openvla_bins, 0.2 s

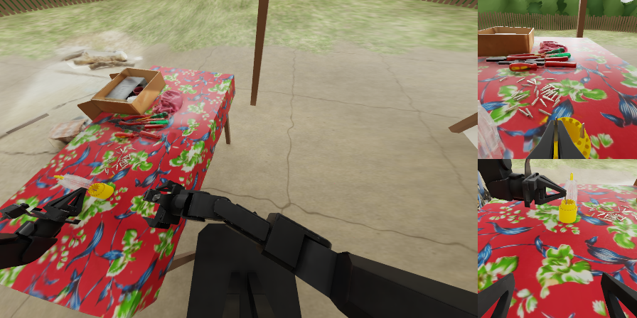R -266 138 417, -96 4 29, 11 -86 50, 82. L -539 111 457, 26 -80 55, 97 22 -14, 3. Base. Camera 521, 0 -51 -86

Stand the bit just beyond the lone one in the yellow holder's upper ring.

128 128 128 128 128 128 209 127 128 129 128 128 128 0 128 128 128
